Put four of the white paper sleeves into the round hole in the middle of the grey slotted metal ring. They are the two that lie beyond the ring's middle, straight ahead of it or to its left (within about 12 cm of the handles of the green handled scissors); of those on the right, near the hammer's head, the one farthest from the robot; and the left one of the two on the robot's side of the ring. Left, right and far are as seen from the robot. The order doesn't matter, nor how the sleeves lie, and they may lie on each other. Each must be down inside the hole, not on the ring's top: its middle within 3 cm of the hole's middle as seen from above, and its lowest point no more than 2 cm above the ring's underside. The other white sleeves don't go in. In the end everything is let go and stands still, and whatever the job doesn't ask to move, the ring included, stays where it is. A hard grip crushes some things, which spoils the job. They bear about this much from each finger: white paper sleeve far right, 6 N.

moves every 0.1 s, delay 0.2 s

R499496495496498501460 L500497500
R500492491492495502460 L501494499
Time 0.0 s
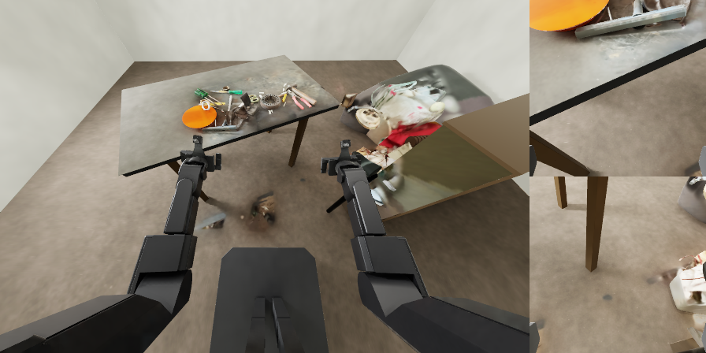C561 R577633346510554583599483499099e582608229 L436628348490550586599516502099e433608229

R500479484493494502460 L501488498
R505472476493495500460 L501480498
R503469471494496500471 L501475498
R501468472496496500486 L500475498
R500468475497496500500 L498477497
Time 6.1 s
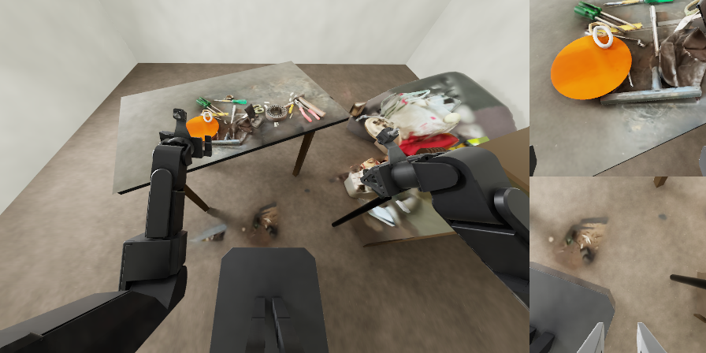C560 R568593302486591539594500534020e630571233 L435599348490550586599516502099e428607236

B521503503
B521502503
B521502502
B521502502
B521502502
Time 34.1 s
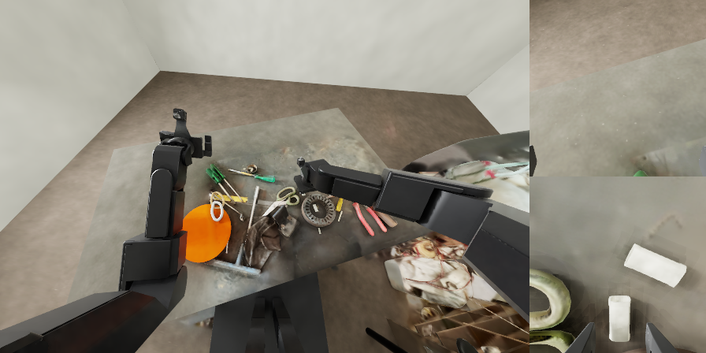C560 R542650317501600499597500524030e602573283 L436599347490550586599516502099e429607235

R501505501
R501507501
R499507501
R499503501
R499502502
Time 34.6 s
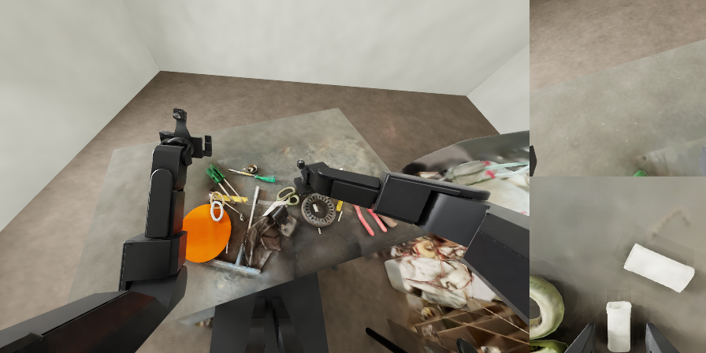C560 R542652316501600499597500524030e601574283 L436599347490550586599516502099e429607235

R499502502
R499502502
R499502501500500500470
R499502502500500500470
R502501501500501500483
R504501501500501499491
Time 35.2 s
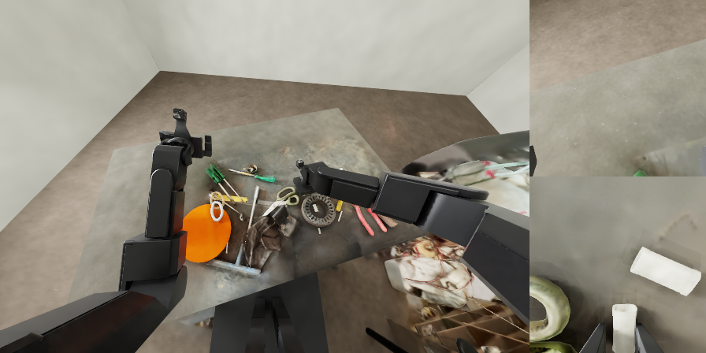C560 R541652316500600499597501524014e601574283 L436599347490550586599516502099e429607235

R504501501500501499490
R503501501500500499490
R504498503
R505495505
R505487508
R506480509
R502472511
R502468511503500501490
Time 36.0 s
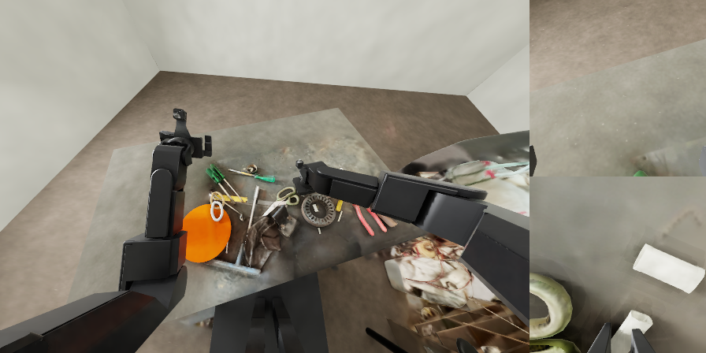C560 R542651316501600497597500523011e601573283 L436599347490550586599516502099e429607235

R500476508503499501490
R500485505502498501490
R500489505
R500490505
R501490505
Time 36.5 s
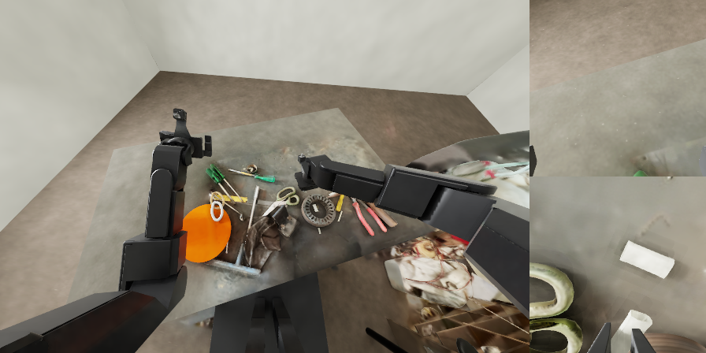C560 R542646318501600497597500522011e602571285 L436599347490550586599516502099e429607235

R500490505
R501492504
R500496502
hold
hold
hold
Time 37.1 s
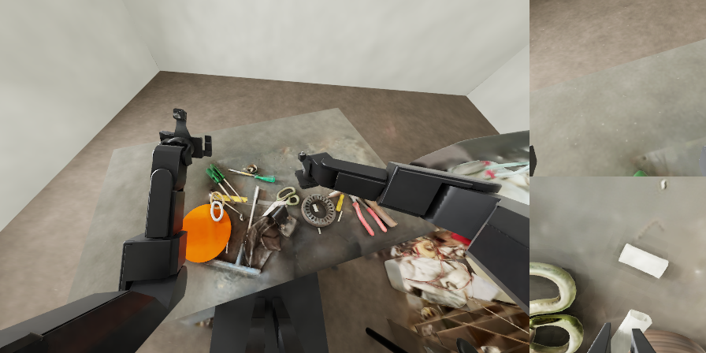C560 R542643319500600499597500523011e603569285 L436599347490550586599516502099e429607235

R504495495
R507492490
R514490480
R517490472
R513493473
R513501467
R514505463
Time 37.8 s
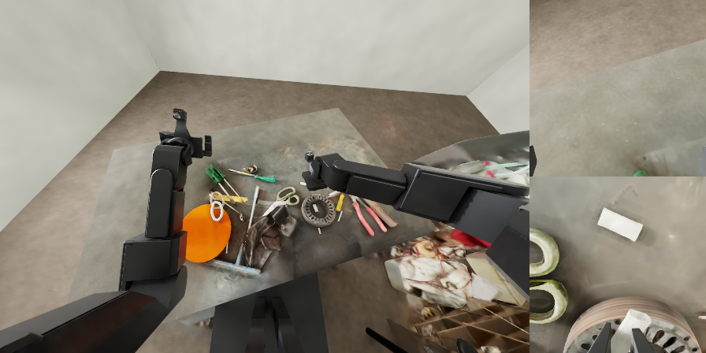C560 R548638314500600500597499523011e610566281 L436599347490550586599516502099e429607235

R514505466
R515510470
R509513475
R507513478499500501492
R505516485499500500492
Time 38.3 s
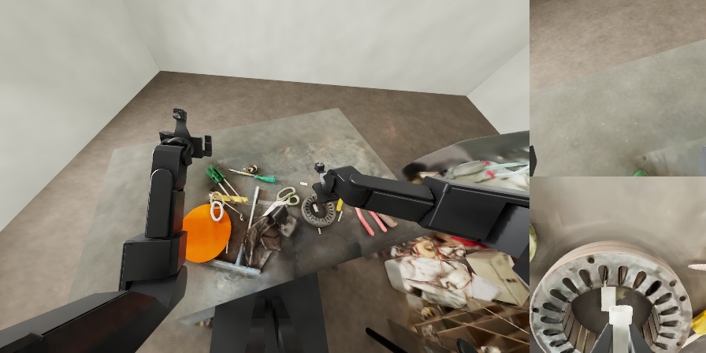C560 R555639301500600500597500524009e618566273 L436599347490550586599516502099e429607235

R501517492499500500492
R500516494
R502518495
R500517496
R499517495
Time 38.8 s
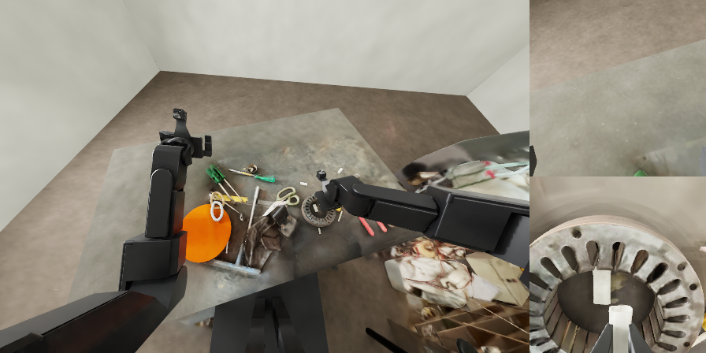C560 R557643298500600501597500525009e619567270 L436599347490550586599516502099e429607235

R498515495
R498512496
R498512496
R498514496
R498514495
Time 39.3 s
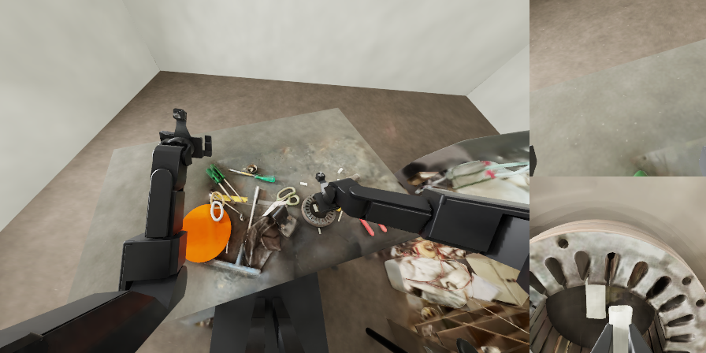C560 R557647298500600501597500525009e619569270 L436599347490550586599516502099e429607235

R498512494
R498508495
R498507495498501500514
R498507495498501500510
R498507496499501500508
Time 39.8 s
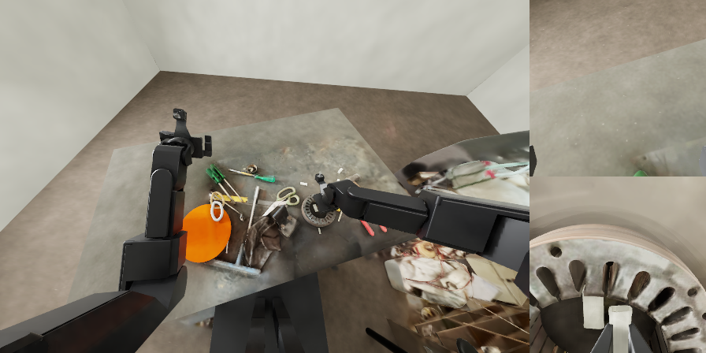C560 R557649298500600501597499525009e618570269 L436599347490550586599516502099e429607235

R498505496
R499503498
hold
hold
hold
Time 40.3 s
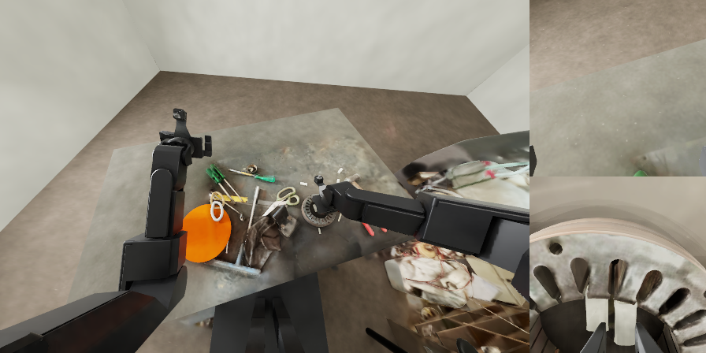C560 R557651297500600500597500524017e617571269 L436599347490550586599516502099e429607235

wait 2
R501495501
R502491504
R503481505500496501500
R503473506501491501500
R502466513503485500527
R501467514503481500527
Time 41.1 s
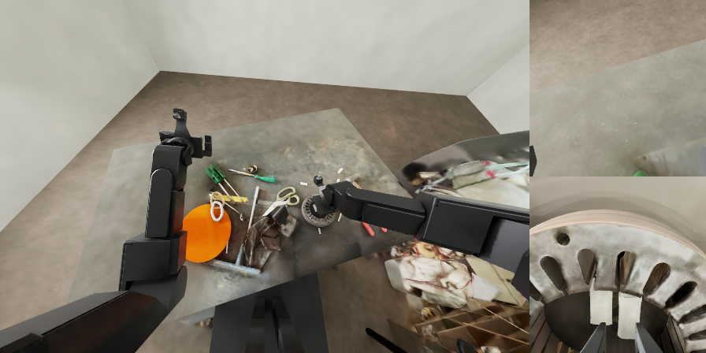C560 R557647297499600497596502528017e618569270 L436599347490550586599516502099e429607235

R495476520502480500516
R495484525502481499500
R494491530503482499500
R493496532503483499500
R492497532502483498500
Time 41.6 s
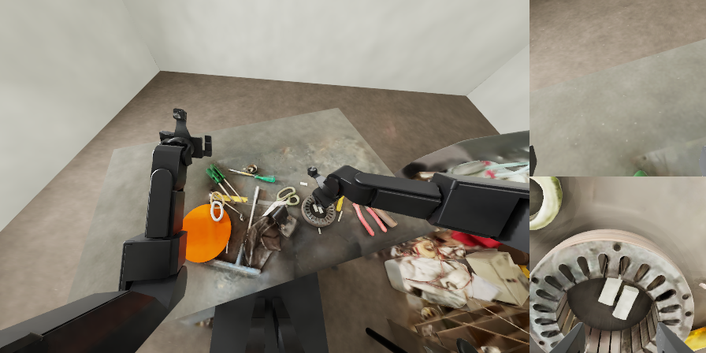C560 R554639303498600497582503557043e619561276 L436599347490550586599516502099e429607235

R493496533502482498500
R494496534503482498500
R495496534503483498500
R495497533502483498500
R494497534502483498500
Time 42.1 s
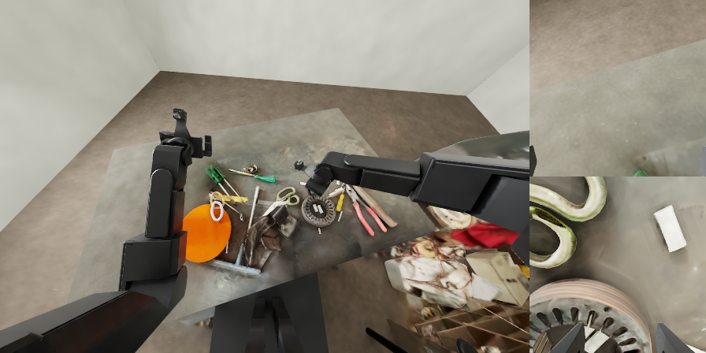C560 R548639314498600497559503581043e613557285 L436599347490550586599516502099e429607235

R496503532503483498500
R498507528503485498500
R502507519502491498500
R504507514502493498500
R505506511502493498500
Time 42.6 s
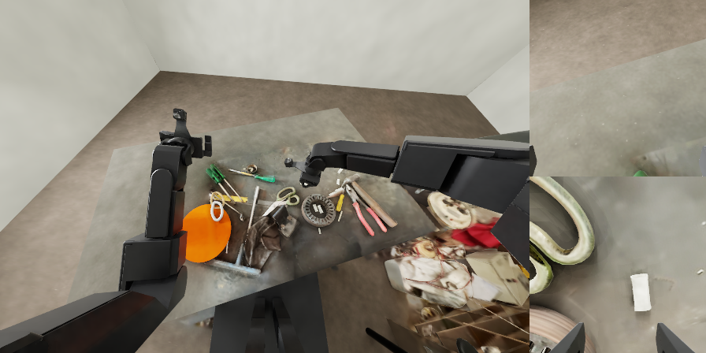C560 R543642325498600498532503595043e604554294 L436599347490550586599516502099e429607235

R504506510502493498500
R502504509502494498500
R503502509502496498500
R503501509502498499500
R503501508
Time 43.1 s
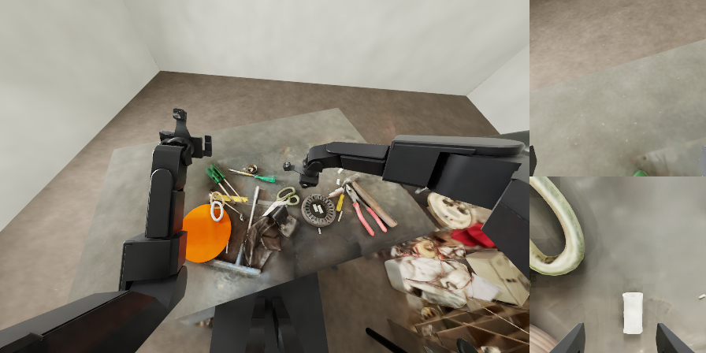C560 R544647326499600498521502598043e600555296 L436599347490550586599516502099e429607235

R504503507
R503502505
R502500503
R502499503
R502499502
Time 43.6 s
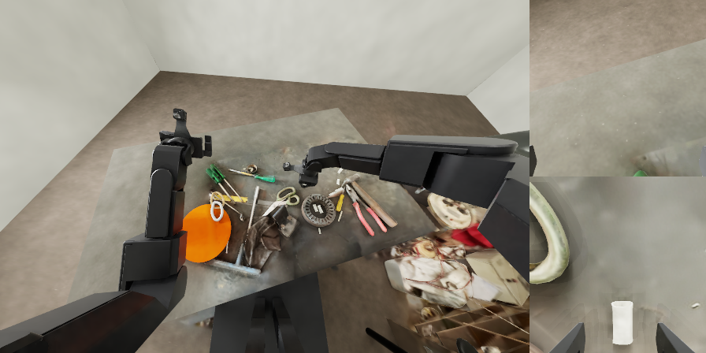C560 R544649328499600499521501598043e599555297 L436599347490550586599516502099e429607235

R502498502
R502498502
R501498502
R501498502
R501498502
R500497502
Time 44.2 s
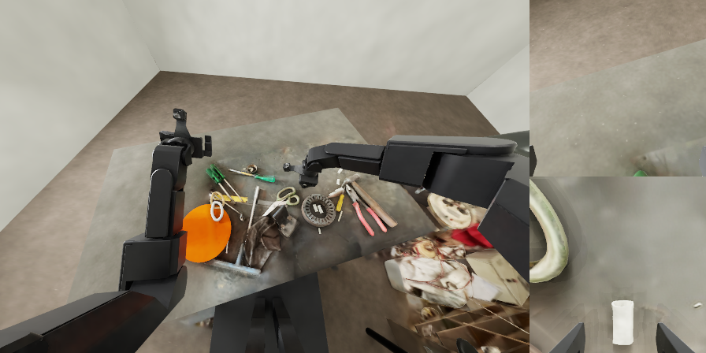C560 R544649328500600499520501598043e599555297 L436599347490550586599516502099e429607235

R500497502
R500498502
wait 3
R501500499
R502501497
R501503497
R498505497
R498506497
R499508496
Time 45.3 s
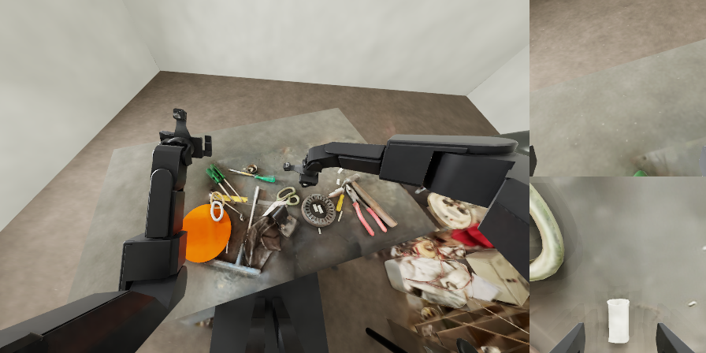C560 R544649328500600500520500598043e599555297 L436599347490550586599516502099e429607235

R499509497
R499510496
R501510496
R503511495
R502510494
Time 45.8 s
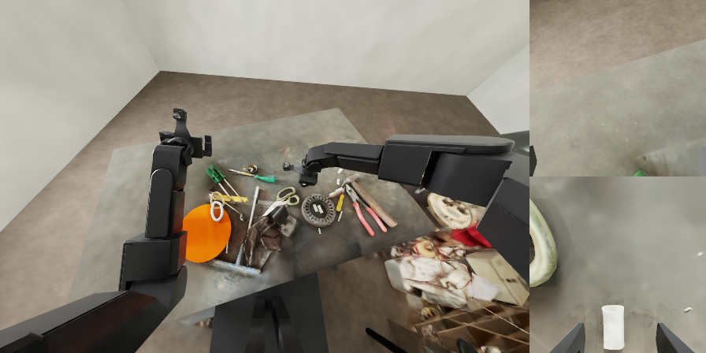C560 R544650329499600501520499598043e598555297 L436599347490550586599516502099e429607235

R501509493
R499508492
R500508492
R500508492
R500508492
R499506494
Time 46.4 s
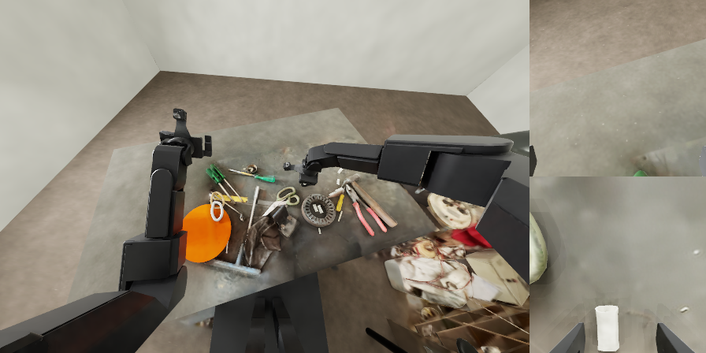C560 R545651329499600501520499598043e598556297 L436599347490550586599516502099e429607235

R499502498
R500502499
R500502499
R500501499
R500502499
R500502498
R500502499
R499502498
R500502499
R499502498
R500501499
R500502499499499500460
R499502499499499500460
R500502499500500499471
